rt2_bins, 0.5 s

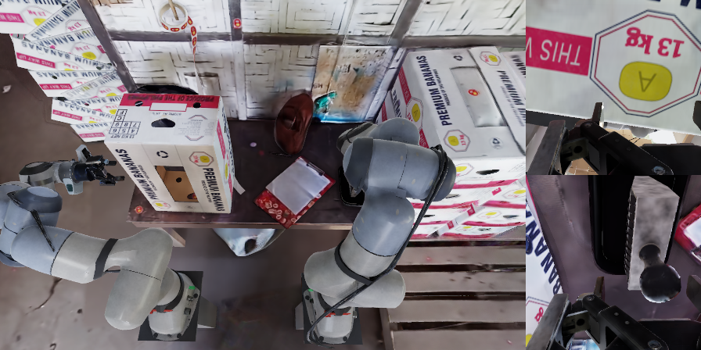R 513 -458 178, 27 2 -96, -1 100 1, 82. L 436 535 261, 5 -100 0, 22 1 97, 88. Camera -137 -47 1293, 48 1 -88, 2 -100 0

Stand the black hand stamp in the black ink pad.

0 129 128 164 128 127 129 0 128 128 128 128 128 128 0
